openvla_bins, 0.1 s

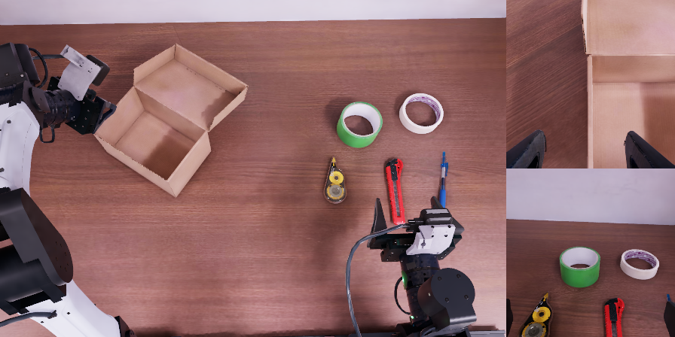R 261 63 750, -3 -86 50, 100 -4 -1, 94. L -295 -129 855, 36 -21 91, 83 52 -20, 50. Camera 897, 0 -36 -93

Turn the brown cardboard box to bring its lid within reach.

128 128 128 128 128 128 255 131 125 134 127 128 128 135
